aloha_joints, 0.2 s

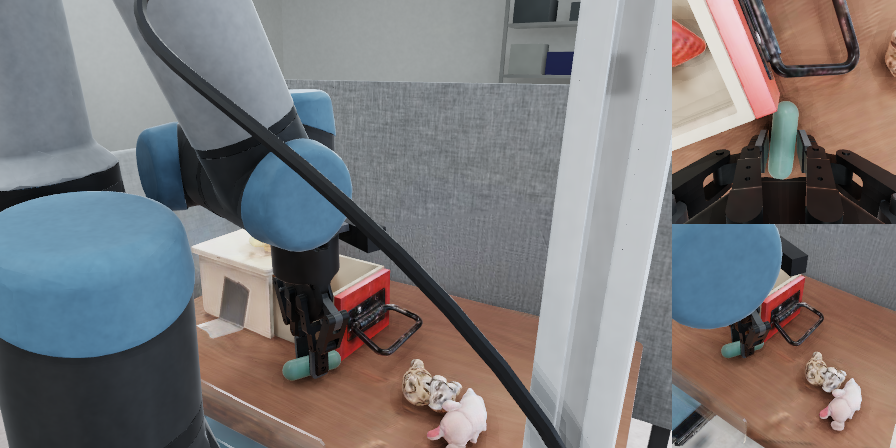R joints -201 -95 160 -158 -90 3, 272 37 26, 4 -2 -100, -41 -91 0, 26. Camera -158 -280 354, 80 52 -30, 55 -84 0
[-3.512, -1.649, 2.793, -2.762, -1.573, 0.047, 0.31]

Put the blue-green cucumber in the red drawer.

[-3.512, -1.647, 2.793, -2.766, -1.573, 0.047, 0.00]
